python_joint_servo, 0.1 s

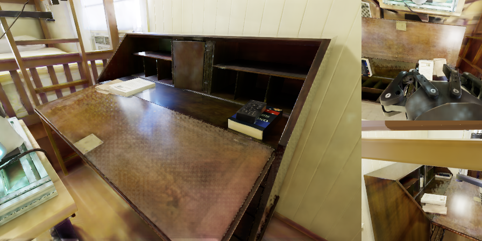R joints 6 -47 14 -143 3 101 11, 310 109 366, 9 -9 -99, -10 99 -10, 66. Camera 68 -662 287, 64 60 -47, 68 -73 -1
arm.servo_j([0.112, -0.821, 0.236, -2.495, 0.052, 1.764, 0.187])
arm.gripper.move(0.066)

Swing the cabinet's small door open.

arm.servo_j([0.061, -0.754, 0.243, -2.508, 0.023, 1.890, 0.222])
arm.gripper.move(0.025)
